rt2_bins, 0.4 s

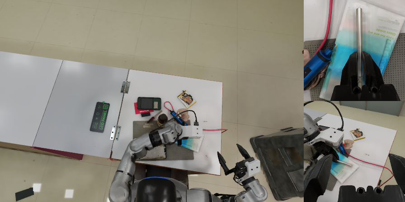R 177 -282 211, 89 36 -27, 36 -93 -4, 84. L 264 -151 27, -1 -50 -86, -100 0 2, 8. Camera 74 36 1017, 35 -1 -94, 2 -100 2

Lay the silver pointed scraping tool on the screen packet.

0 128 128 128 128 128 128 0 127 127 128 129 129 128 201
